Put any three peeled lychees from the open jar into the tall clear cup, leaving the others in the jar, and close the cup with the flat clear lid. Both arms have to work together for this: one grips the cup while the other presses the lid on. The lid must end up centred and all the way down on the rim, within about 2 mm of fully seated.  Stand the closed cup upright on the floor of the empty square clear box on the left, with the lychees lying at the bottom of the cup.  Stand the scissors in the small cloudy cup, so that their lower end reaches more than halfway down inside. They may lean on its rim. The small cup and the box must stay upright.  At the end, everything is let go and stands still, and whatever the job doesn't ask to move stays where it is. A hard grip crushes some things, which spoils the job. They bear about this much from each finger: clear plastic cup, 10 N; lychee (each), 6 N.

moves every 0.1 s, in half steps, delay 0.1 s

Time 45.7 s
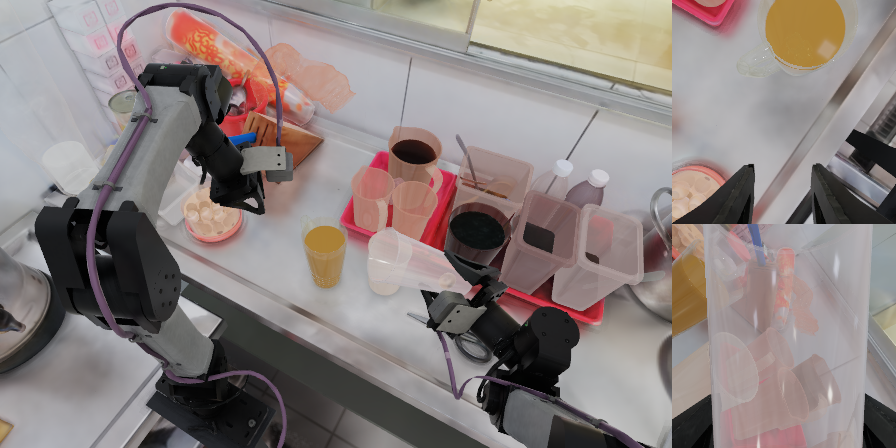C553 R538638332441501580544417533068 L465633361535593504511500401029

L442530528496504518500
L441530533498504517500
L430536543499502519500
L444530531498502517500
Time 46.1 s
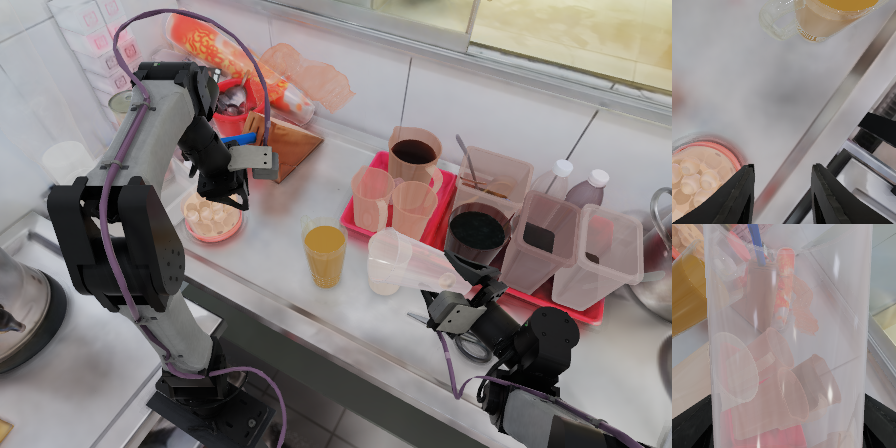C553 R538638332441501580544417533068 L457638367529596503511500401029

L446530530498502517500
L444530536499502516500
L431538545499500516500
L444532531498500513500
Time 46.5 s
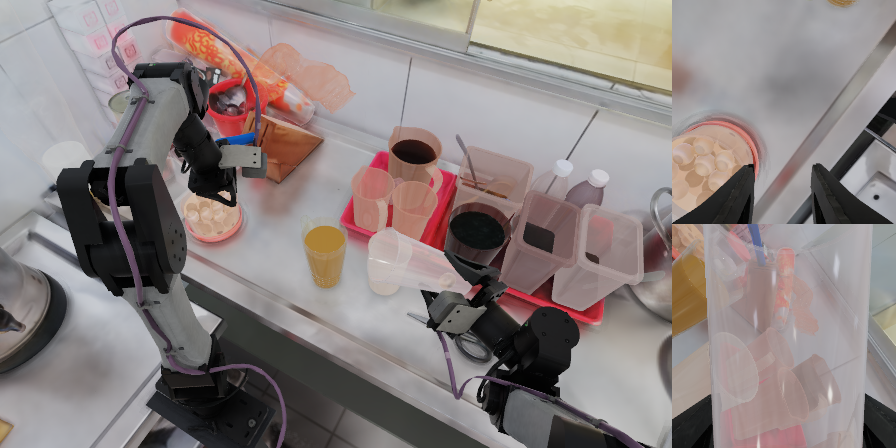C553 R538638332441501580544417533068 L449643373523597503511500401029

L444532531498502513500
L444532536498502514500
L433538544497502515500
L446534530496502513500
